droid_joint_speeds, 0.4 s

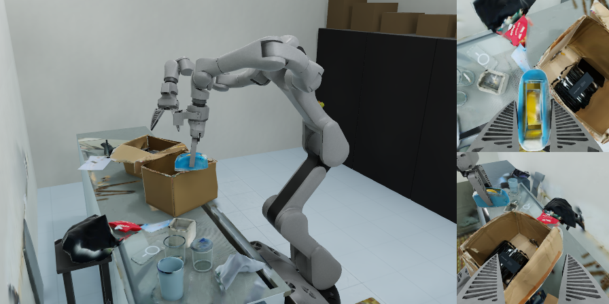R joints -18 -67 -14 -113 27 -57 71, 539 -200 323, 29 60 -74, 91 -42 1, 118. L joints -75 37 130 -100 -168 48 49, 499 121 272, 13 -4 -99, -29 -96 0, 64. Base. Camera 920 1647 885, -33 -88 -34, -93 36 0

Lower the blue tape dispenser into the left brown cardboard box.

[0.00, 0.00, 0.00, 0.00, 0.00, 0.00, 0.00, 0.01, 0.46, -0.55, -0.77, 0.59, 1.13, 0.85, -0.84, 0.70, 0.000, 0.000, 0.000]
